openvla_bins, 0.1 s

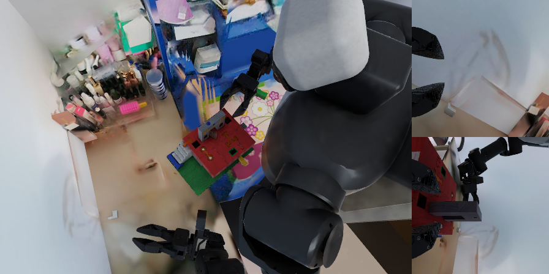R 78 -91 961, -56 77 -29, -83 -53 20, 47. L -218 315 841, -98 -20 -1, 6 -33 94, 39. Camera 1000, 0 -34 -94

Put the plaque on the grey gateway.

128 128 128 128 128 128 132 130 148 128 144 135 115 110
